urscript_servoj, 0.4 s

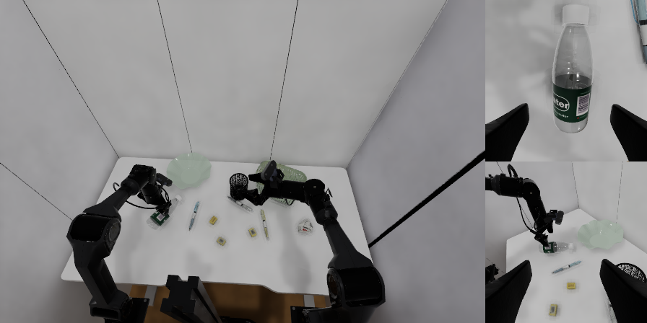R joints 8 90 -69 75 59 -84, 348 -72 307, 30 89 -34, 90 -38 -22, 77. L joints -4 107 -79 2 67 25, 357 286 96, -4 4 -100, -51 -86 -1, 88. Camera -83 -67 965, 63 2 -78, 5 -100 2
servoj([0.1410, 1.5671, -1.2092, 1.3132, 1.0325, -1.4685]) # right
rq_move(58) # right
servoj([-0.0661, 1.8609, -1.3763, 0.0375, 1.1677, 0.4431]) # left
rq_move(30) # left

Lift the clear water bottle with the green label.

rq_move(57) # right
servoj([-0.0729, 1.9563, -1.2721, 0.0400, 0.9946, 0.4470]) # left
